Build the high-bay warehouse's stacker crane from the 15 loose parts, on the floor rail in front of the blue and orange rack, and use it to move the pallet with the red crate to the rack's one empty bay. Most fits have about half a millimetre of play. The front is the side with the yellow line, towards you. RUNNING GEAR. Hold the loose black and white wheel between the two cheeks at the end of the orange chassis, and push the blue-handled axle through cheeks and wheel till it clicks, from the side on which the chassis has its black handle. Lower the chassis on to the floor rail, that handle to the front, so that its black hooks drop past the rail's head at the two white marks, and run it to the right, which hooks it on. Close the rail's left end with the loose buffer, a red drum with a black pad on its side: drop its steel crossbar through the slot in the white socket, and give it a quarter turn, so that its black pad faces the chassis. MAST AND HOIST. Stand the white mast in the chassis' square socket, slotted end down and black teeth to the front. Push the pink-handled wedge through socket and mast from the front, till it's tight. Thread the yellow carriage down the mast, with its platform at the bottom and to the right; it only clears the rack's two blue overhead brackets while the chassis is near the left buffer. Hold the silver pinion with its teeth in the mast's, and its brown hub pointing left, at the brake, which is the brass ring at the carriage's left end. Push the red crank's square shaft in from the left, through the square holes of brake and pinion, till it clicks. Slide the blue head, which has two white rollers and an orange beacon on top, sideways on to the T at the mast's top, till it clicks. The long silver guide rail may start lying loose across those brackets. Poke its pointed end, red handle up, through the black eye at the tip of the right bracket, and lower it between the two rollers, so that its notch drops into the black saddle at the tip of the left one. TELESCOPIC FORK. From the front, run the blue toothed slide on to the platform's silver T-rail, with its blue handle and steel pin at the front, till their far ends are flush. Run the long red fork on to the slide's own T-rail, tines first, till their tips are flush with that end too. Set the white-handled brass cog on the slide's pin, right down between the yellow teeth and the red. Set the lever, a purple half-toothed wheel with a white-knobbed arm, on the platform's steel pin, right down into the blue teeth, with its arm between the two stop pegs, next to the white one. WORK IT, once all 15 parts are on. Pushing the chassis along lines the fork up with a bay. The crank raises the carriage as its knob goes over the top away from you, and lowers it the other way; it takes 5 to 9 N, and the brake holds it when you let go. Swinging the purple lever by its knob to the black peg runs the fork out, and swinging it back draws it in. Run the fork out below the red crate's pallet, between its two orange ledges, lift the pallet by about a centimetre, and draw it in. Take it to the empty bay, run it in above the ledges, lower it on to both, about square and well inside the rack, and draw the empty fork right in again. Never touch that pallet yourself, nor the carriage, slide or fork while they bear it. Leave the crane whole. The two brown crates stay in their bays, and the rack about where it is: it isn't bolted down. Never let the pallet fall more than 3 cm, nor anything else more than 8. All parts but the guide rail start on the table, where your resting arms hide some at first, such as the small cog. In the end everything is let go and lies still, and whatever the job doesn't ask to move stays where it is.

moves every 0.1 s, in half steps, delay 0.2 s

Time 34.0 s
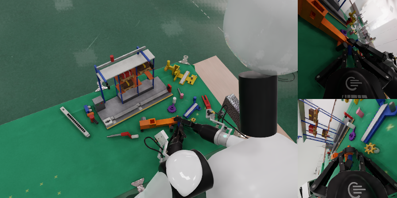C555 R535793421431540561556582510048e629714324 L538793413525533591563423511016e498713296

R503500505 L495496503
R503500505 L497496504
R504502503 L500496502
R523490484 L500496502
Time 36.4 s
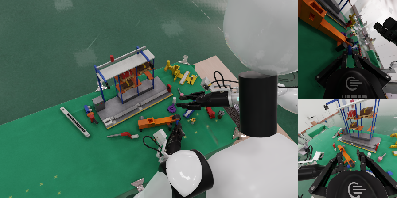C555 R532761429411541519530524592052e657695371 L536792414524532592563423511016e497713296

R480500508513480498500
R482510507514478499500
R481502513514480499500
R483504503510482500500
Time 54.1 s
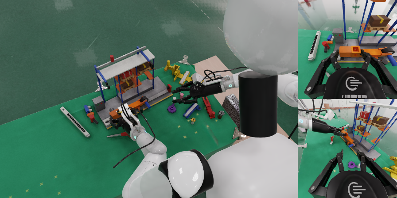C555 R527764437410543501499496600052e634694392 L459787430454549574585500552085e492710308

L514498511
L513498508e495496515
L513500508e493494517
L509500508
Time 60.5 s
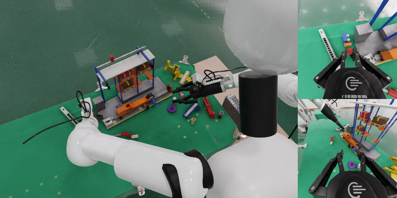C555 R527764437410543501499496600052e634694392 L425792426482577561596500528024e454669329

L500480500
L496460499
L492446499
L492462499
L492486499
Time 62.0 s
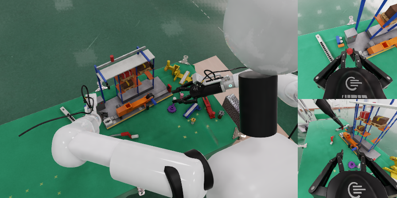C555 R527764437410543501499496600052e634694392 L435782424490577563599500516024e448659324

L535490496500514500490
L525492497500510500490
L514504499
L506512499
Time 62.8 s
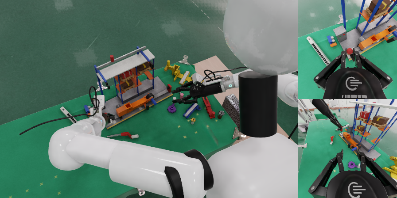C555 R527764437410543501499496600052e634694392 L444782423497578563600500504024e447659322

L507510503
L506504503
L506500503
L503498505
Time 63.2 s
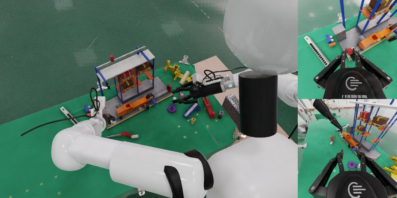C555 R527764437410543501499496600052e634694392 L445785423498578563600500503024e448661323

L503498505
hold
hold
hold
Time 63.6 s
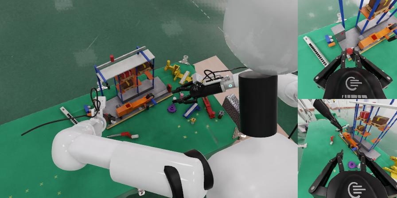C555 R527764437410543501499496600052e634694392 L445785423498578563600500503024e448661323

hold
L500506500
L500510498502500498490
L500512498
L499510496
L496506499
L502506500
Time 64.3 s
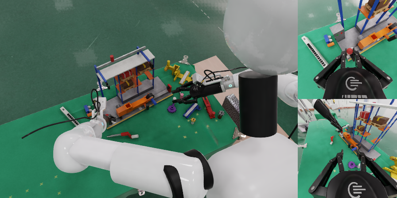C555 R527764437410543501499496600052e634694392 L446786423499577564600499503024e449663322

L502510500
L500512500
L502512498
L502510500
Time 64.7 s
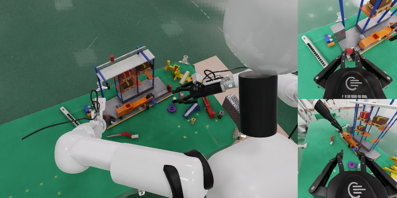C555 R527764437410543501499496600052e634694392 L445788423499577564600499503024e449665322

L502512500
L502512500
L502506498
L500500500
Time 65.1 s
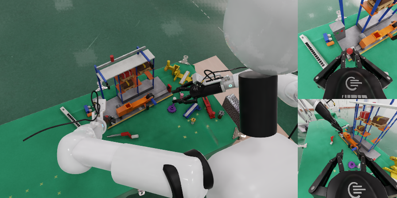C555 R527764437410543501499496600052e634694392 L445790423499577564600499503024e450667323

hold
hold
hold
L500500500502490500490
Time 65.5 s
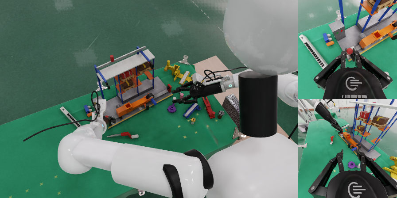C555 R527764437410543501499496600052e634694392 L445790423499577564600499502024e450667322

L500500498504480503490
L498500498502474502490
L498500498500474502490
L498500498500476500490
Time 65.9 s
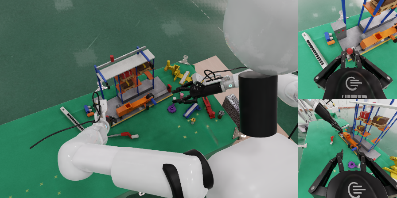C555 R527764437410543501499496600052e634694392 L445790423492576565599500511024e451670319

L498502498500476500490
L498502500500476500490
L500502500500476502490
L500500498500476502490
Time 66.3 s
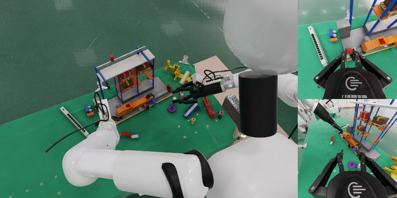C555 R527764437410543501499496600052e634694392 L445790423481576562596500529024e453676318

L498500498500476500490
L498500498500474500490
L500500498500474500490
L500500498500476502490
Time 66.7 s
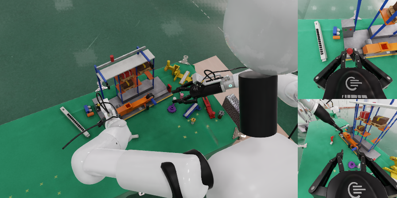C555 R527764437410543501499496600052e634694392 L445790423471576558589500545024e458681321

L500500500500476502490
L500502500500476500490
L500500498500476500490
L498500498498476500490
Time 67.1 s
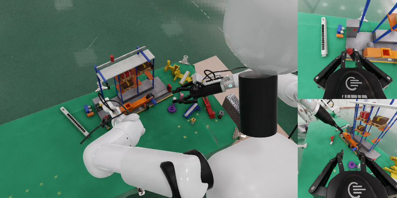C555 R527764437410543501499496600052e634694392 L445790423460576552580501560024e464686327

L500500498498476500490
L500502498500484500490
hold
hold
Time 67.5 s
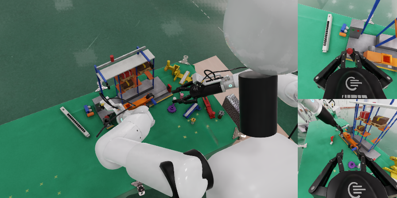C555 R527764437410543501499496600052e634694392 L444790423453576545569501572024e471688334

hold
hold
L498500498500500500514
L498500498500498500510
L500500498500514500508
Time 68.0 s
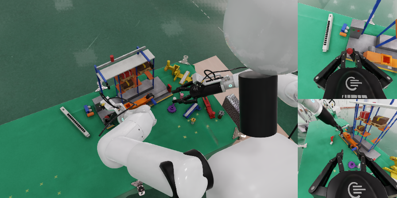C555 R527764437410543501499496600052e634694392 L445790423452576544569501573024e472689334

L500502498500530500500
L493502495500536500500
L494500497500536500500
L494498497500536500500
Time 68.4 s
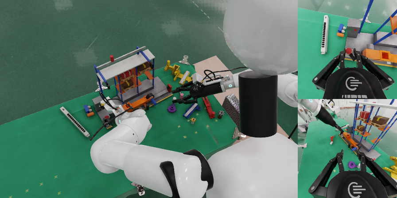C555 R527764437410543501499496600052e634694392 L445790423459576551578500563033e467687329

L497500495500534500500
L497500495500534500500
L496500497500536500500
L493498497500536500500
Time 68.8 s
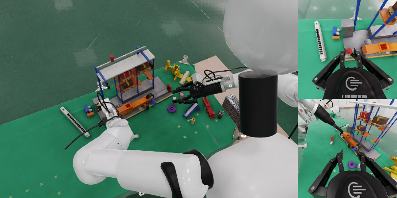C555 R527764437410543501499496600052e634694392 L446790423473576560591501541033e457681320

L494498497500534500500
L496498497500534498500
L498498498500534498500
L494496499500520500467
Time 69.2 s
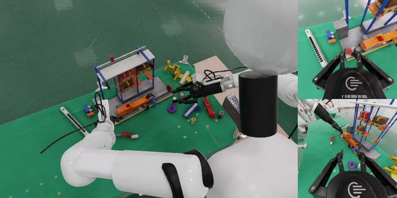C555 R527764437410543501499496600052e634694392 L446790423489576565599501515033e452673317

L498498500500506500467
L500502498500500500477
L500502498500500500477
L500502498498500500477
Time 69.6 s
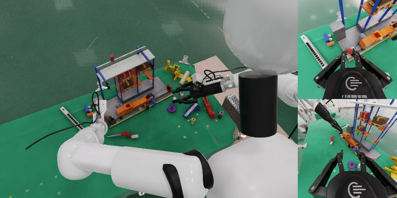C555 R527764437410543501499496600052e634694392 L445790423497575566600500504024e450669320

L498502498498490500490
L498502498500480500490
L498502498500476500490
L498502498500474502490
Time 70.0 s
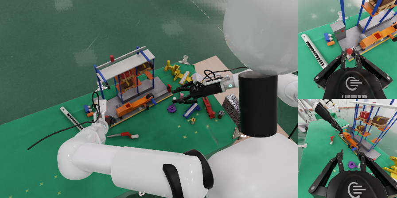C555 R527764437410543501499496600052e634694392 L445790423495576565600500508024e451670319

L498502498500474502490
L498502498500476500490
L498502498498476500490
L498502498498474500490
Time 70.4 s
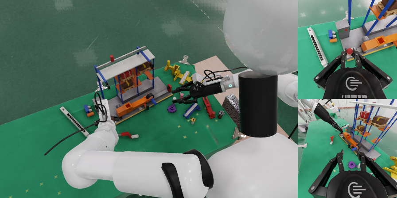C555 R527764437410543501499496600052e634694392 L445790423483575563597500526024e453676316

L498502498500474500490
L498502498500476502490
L498502498498476502490
L498502498498476500490
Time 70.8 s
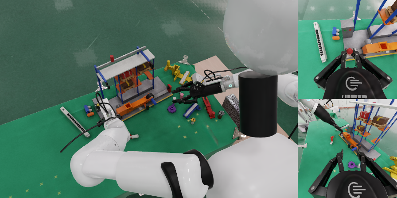C555 R527764437410543501499496600052e634694392 L445790423472576559590500543024e457681319

L499502496500474500490
L499502496500474500490
L500502498500476502490
L500502498500474500490
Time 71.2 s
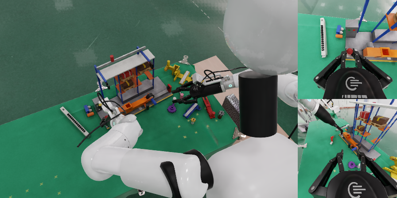C555 R527764437410543501499496600052e634694392 L445789423462576553582500558024e463686325

L500502498498474500490
L498502498498476500490
L500502498500486500490
hold
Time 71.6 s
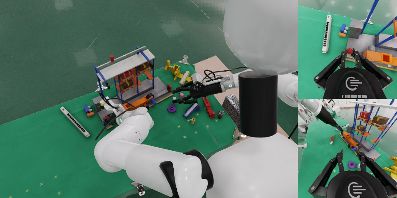C555 R527764437410543501499496600052e634694392 L444789423453576546570501571024e471689332

hold
hold
hold
hold
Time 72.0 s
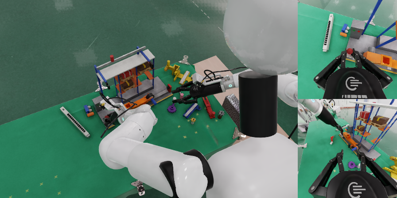C555 R527764437410543501499496600052e634694392 L444789423451576544567501574024e473690334

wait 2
L500504498500508500490
L500504498500518500490
L500504498498524500490
L502504498498526498490
L500504498500514498490
L501504496
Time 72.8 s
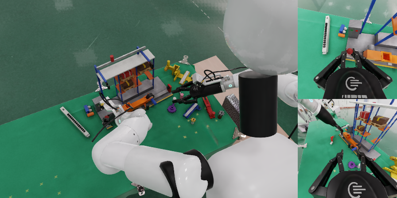C555 R527764437410543501499496600052e634694392 L444789423457576549576501565024e469689329

L501504496
L501504496
L501504496
L501504496
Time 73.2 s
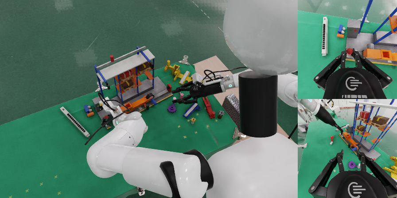C555 R527764437410543501499496600052e634694392 L444789423459576551579501562024e466687327

L501504496
L501504496
L503502496498500500514
L503502496498500500509
L501498496500500500507
L500490502
L498490502502514500500
L495492503502526500500
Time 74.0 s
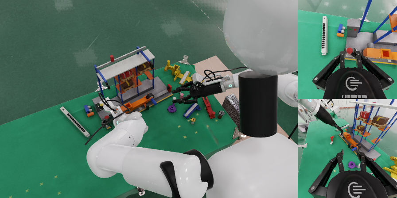C555 R527764437410543501499496600052e634694392 L445790423460576551579500562032e465687326

L490498498500532502500
L496498499500534500500
L498496502500534500500
L492494500500532500500
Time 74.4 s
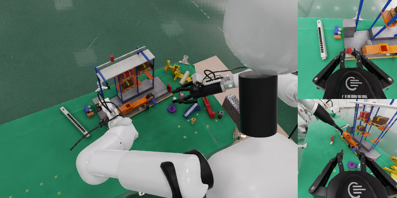C555 R527764437410543501499496600052e634694392 L446789423470576558589501546032e459683320

L494496501502518500468
L492496500502504500468
L500498502500500500478
L500498502500500500477
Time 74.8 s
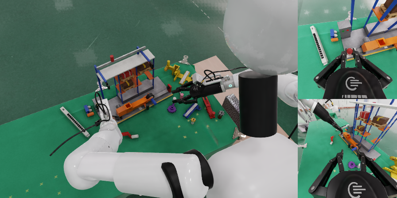C555 R527764437410543501499496600052e634694392 L445789423480575563596501530023e453677316

L500498502500500500477
L498498502500490500490
L498498502500480500490
L500498502500474500490
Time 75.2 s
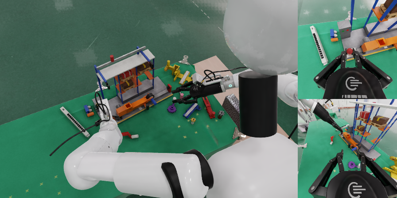C555 R527764437410543501499496600052e634694392 L445789423480576562595500531024e454678316

L500498502500474500490
L500498500500476502490
L498498500500476502490
L498498502500474500490
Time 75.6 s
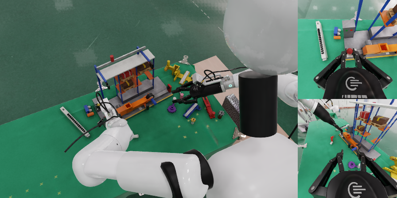C555 R527764437410543501499496600052e634694392 L445789423469576558588500547024e458683320

L498500502500474500490
L498498500500474502490
L498498500500474502490
L498498500500476500490
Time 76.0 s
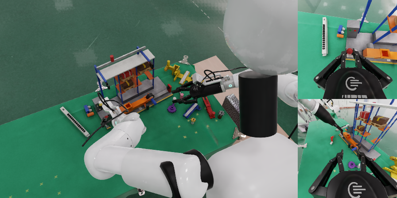C555 R527764437410543501499496600052e634694392 L445789423459576551579500562024e465687326

L498498500500476500490
L498498500500484500490
L498500500500494500490
L498498500
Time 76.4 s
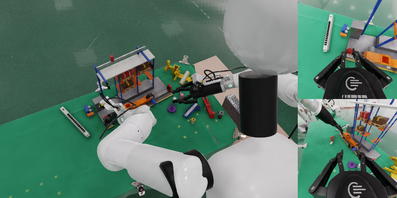C555 R527764437410543501499496600052e634694392 L444789423452576544568500574024e473690333

hold
L498498500500492500490
L498498500500486500490
L498500500500484502490
L498500500500484500490
